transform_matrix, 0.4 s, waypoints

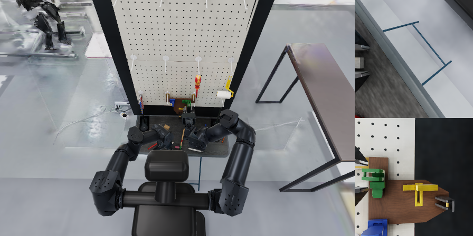R 593 -101 366, 97 -1 -25, 1 100 -1, 31. L 476 36 15, 13 -11 -99, 63 78 0, 31. Camera -149 -43 1369, 55 1 -83, 3 -100 1
right matrix: -0.250 0.011 0.968 0.593 -0.004 1.000 -0.013 -0.101 -0.968 -0.007 -0.250 0.366; gripper: 0.031
left matrix: -0.767 0.628 0.129 0.476 0.618 0.778 -0.109 0.036 -0.169 -0.004 -0.986 0.015; gripper: 0.031

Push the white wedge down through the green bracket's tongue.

right matrix: -0.251 0.011 0.968 0.593 -0.005 1.000 -0.013 -0.101 -0.968 -0.008 -0.250 0.366; gripper: 0.030
left matrix: -0.768 0.628 0.129 0.471 0.618 0.779 -0.109 0.039 -0.169 -0.004 -0.986 0.059; gripper: 0.036
